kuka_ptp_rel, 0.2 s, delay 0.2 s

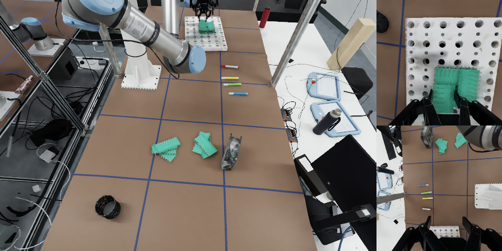R joints 44 -17 111 -142 115 149, 437 -30 490, 12 5 -99, -99 3 -12, 87. L joints -68 -83 -95 -115 -138 -130, 434 670 113, -5 -11 -99, 99 11 -7, 60. Camera 419 -1140 1004, -3 57 -82, 100 7 1

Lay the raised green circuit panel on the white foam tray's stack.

R: PTP_REL {A1 -0.92, A2 -7.88, A3 0.57, A4 6.57, A5 -0.47, A6 4.63}
R: GRIP(87.4)
L: GRIP(25.9)
